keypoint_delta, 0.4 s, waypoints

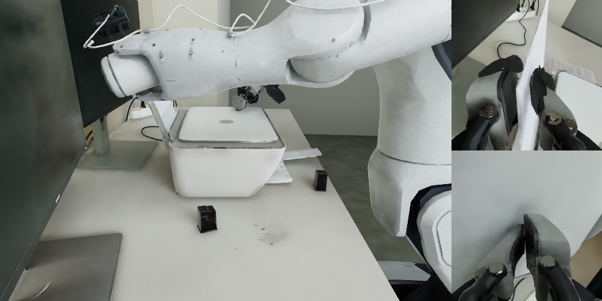R 43 237 1007, -52 78 -35, -64 -63 -44, 0. L -215 75 794, -24 4 97, 91 -34 24, 6. Camera 393, 0 36 93, 100 -1 0

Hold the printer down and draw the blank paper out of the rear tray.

R502503501502501500501501500 L491468499494501498505496501
